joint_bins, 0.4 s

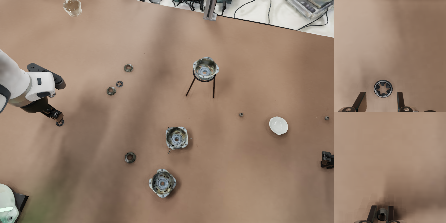R joints 4 12 0 -155 0 168 2, 398 -498 16, 0 0 -100, 1 -100 0, 14. L joints 6 -5 -21 -169 -4 164 1, 319 454 56, 0 0 -100, -22 -98 0, 39. Camera 147 1 757, 38 9 -92, 25 -97 0

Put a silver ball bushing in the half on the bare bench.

133 103 130 122 128 109 135 0 128 128 128 128 128 128 128 113
